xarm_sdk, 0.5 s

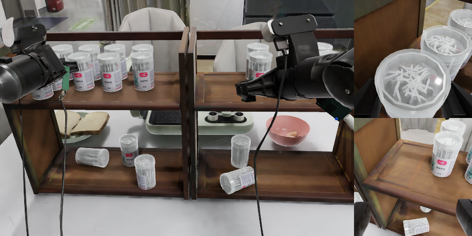R 303 -144 356, 84 31 -44, 35 -94 1, 83. L 410 338 324, 77 49 -42, 54 -84 0, 49. Camera -249 -31 604, 86 8 -50, 7 -100 -3
right.set_servo_cartesian([303.3, -144.3, 355.7, 178.9, -63.9, 21.3])
right.set_gripper_position(841)
left.set_servo_cartesian([410.0, 338.2, 324.2, -179.8, -65.0, 32.1])
left.set_gripper_position(495)

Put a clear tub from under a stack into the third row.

right.set_servo_cartesian([303.1, -144.2, 355.6, 178.9, -63.9, 21.3])
right.set_gripper_position(849)
left.set_servo_cartesian([412.5, 337.1, 318.0, -179.6, -65.0, 31.4])
left.set_gripper_position(662)
